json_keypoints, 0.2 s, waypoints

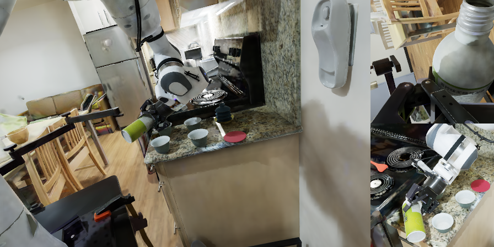R 390 422 102, -62 61 -49, 25 -44 -86, 64. Camera 229 -386 393, 36 85 -38, 85 -47 -23
{"arm": {"points": [464.1, 348.4, 160.9, 379.2, 440.5, 138.8, 399.8, 403.6, 66.0]}}

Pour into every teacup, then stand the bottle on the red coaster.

{"arm": {"points": [449.4, 343.0, 180.4, 383.6, 431.3, 127.9, 405.6, 415.9, 92.9]}}
